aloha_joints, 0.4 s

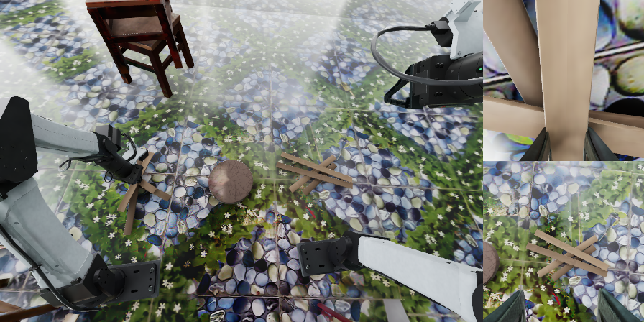R joints -14 76 99 -84 -5 -11, 272 -342 475, 49 -3 -87, -3 -100 2, 50. L joints 8 128 58 -20 0 29, 319 334 36, 0 0 -100, -36 -93 0, 24. Camera 55 0 724, 40 -9 -91, -11 -99 5
[0.136, 2.235, 1.016, -0.354, 0.001, 0.507, 0.24, -0.242, 1.331, 1.723, -1.458, -0.088, -0.198, 0.51]

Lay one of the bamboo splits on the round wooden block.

[0.130, 2.148, 1.015, -0.444, 0.001, 0.502, 0.00, -0.253, 1.310, 1.580, -1.378, -0.109, -0.303, 0.51]
